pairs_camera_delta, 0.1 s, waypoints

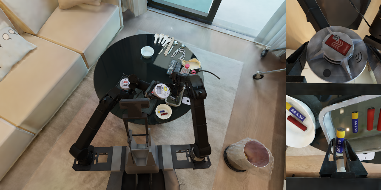R 223 27 1169, -7 53 85, 56 -68 47, 13. L 112 -17 976, 88 33 -36, 48 -72 51, 96. Camera 1129, 0 -47 -88

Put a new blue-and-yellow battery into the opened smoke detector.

R: position x=-1 y=-35 z=-66 rotation rx=-3.7 ry=+0.6 rz=+16.4 grip=-13 | L: position x=+0 y=-1 z=+3 rotation rx=+0.9 ry=+0.4 rz=-0.7 grip=-41
